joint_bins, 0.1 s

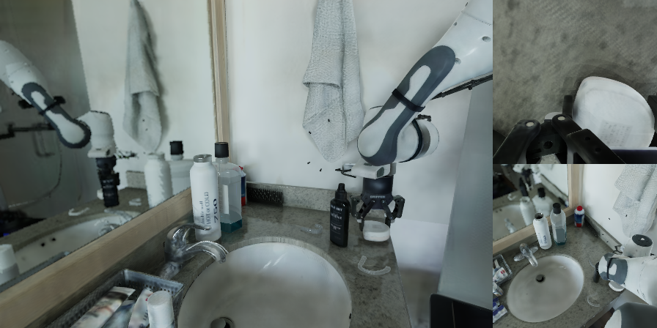R joints -66 7 22 -141 -6 146 -156, 343 -327 21, -2 1 -100, -90 -43 2, 66. Camera 264 448 402, 54 -81 -25, -84 -55 -3

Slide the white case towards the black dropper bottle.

128 129 128 128 128 129 129 150
